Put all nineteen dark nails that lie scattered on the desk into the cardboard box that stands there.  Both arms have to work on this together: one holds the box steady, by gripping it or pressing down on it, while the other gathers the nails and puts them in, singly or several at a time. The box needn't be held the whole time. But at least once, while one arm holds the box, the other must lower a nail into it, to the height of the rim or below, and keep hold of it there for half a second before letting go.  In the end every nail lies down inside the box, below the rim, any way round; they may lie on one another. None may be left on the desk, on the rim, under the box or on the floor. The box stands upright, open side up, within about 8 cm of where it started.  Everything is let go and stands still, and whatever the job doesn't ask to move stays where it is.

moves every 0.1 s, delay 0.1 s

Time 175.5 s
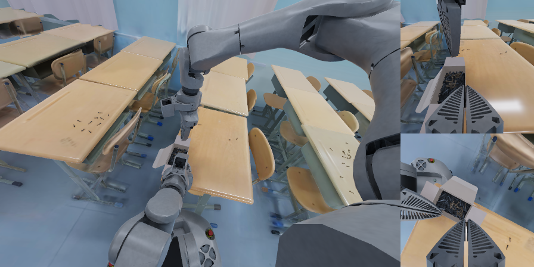C547 R499631355500600500473500596005e569516330 L506642336515560578598501480002e456602197 E482548

R488526487499507500495
R493530490499507500495
R497525493499506500514
R499518495499505500509
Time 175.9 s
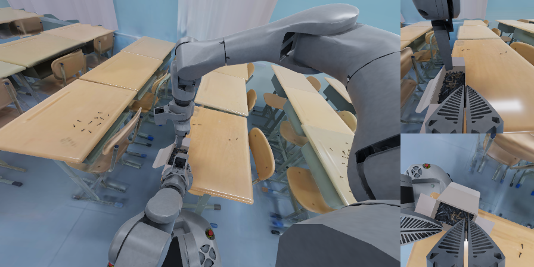C547 R496640352500600500483500599006e564524331 L506642336515560578598501480002e456602197 E482548

R499509498500503500507e496501501
R499504498e496496501
R495499502
R496499501
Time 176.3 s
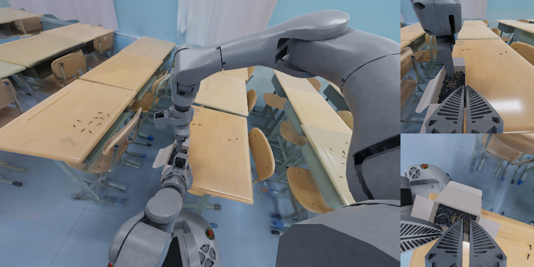C547 R497642352500600500486500599013e564525331 L506642336515560578598501480002e456602197 E482548

R497500500
R498501499
R498501499
hold
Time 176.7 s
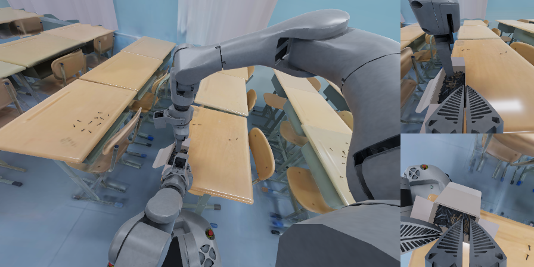C547 R496642351500600500485500599013e564524331 L506642336515560578598501480002e456602197 E482548

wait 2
R500496500
R500491500
R502480501
R505473503e505474499
R512473508500499500508e510471497
R516476513501499500508
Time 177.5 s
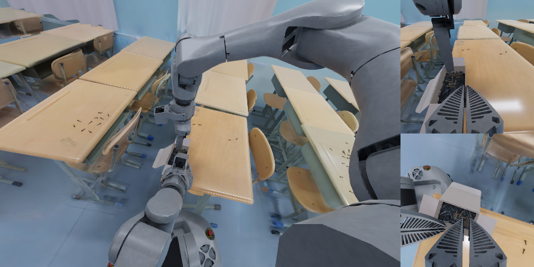C547 R499634352500600499485501599016e566518331 L506642336515560578598501480002e456602197 E482548

R524484517501499501506
R531492518
R540495522
R546496526
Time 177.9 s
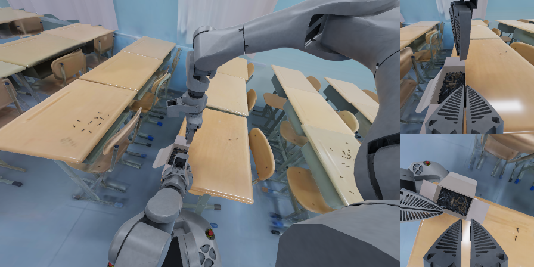C547 R512631358500600500484501599021e576513328 L506642336515560578598501480002e456602197 E482548

R550496528
R550497528
R551501529
R550505529e530512486
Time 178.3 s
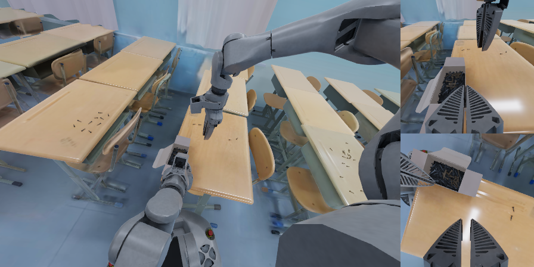C547 R533632369500600500483500599021e589512322 L506642336515560578598501480002e456602197 E482548

R549512527e526518487
R550520523
R550523522
R548522523
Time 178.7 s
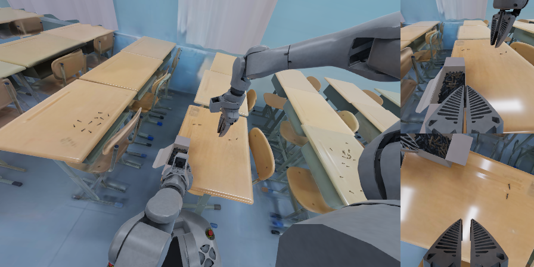C547 R553637379500600500484500599021e598517318 L506642336515560578598501480002e456602197 E482548

R541520518499500500500
R535517514
R524512509
R516508505e503511498
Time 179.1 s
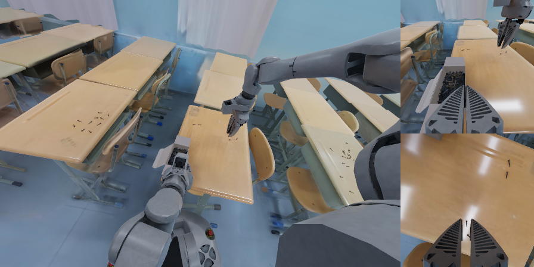C547 R566643386499600500484500599021e600522317 L506642336515560578598501480002e456602197 E482548

R508510501e502510499
R503513498
R501509499
R499503500
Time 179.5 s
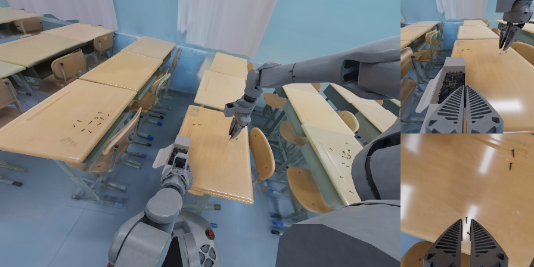C547 R569647386500600499484501599021e601525316 L506642336515560578598501480002e456602197 E482548

hold
hold
hold
hold
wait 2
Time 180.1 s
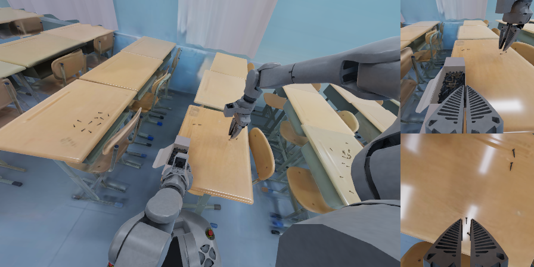C547 R568647386499600499484500599021e600526317 L506642336515560578598501480002e456602197 E482548

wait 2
R501506500
R501511500500499499500
R501510500
R500509500
R500509501
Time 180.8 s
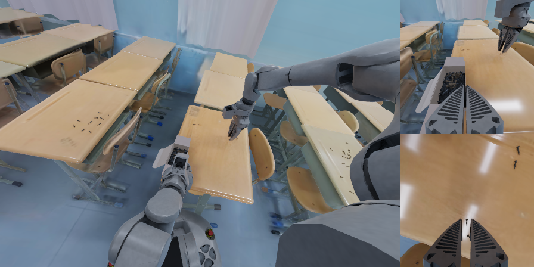C547 R568651386500600500483501599021e600527317 L506642336515560578598501480002e456602197 E482548

R500506500
R500505500
R500505500
R500504500
